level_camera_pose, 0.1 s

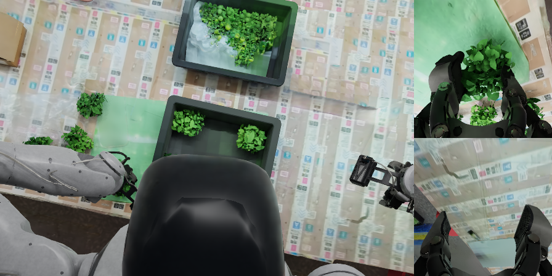R 455 1114 59, 0 100 0, 44 0 90, 90. L -241 1235 76, 0 100 0, -69 1 -72, 44. Camera 1276, 0 99 16, 100 0 0
R614778265500600500544500590090 L440809269500600500431501428044

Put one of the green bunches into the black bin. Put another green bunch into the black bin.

R615778265500600500544500590090 L440809269500600500431500428000
